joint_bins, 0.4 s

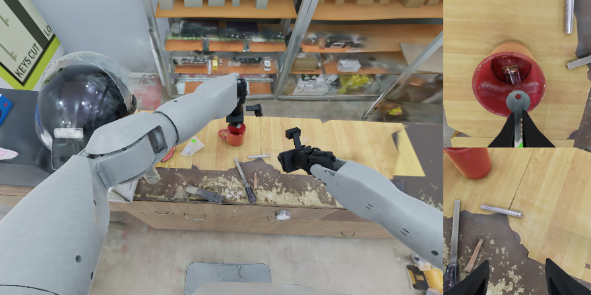R joints -16 -49 49 105 -69 -39 -31, 524 -177 175, 54 20 -82, 34 -94 0, 51. L joints 57 12 -80 -47 -8 33 64, 684 8 141, -1 -6 -100, -100 -1 1, 7. Torso joints -36. Base. Head 0 62. Camera 162 62 892, 48 0 -88, 2 -100 1

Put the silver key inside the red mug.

128 128 128 128 128 128 128 146 131 119 128 143 128 123 129 0 128 128 128 128 128 128
